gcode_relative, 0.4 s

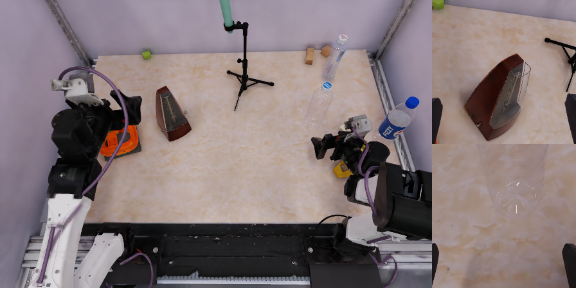R 333 -307 89, 93 30 -19, 29 -95 -10, 88. L 303 272 333, 98 -14 -11, -10 -96 27, 88. Camera -168 4 952, 48 4 -87, 1 -100 -4

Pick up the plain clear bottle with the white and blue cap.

T1 G91 G1 X4.5 Y-3.8 Z-10.2 A-0.4 B-0.8 C0.5 S87.6
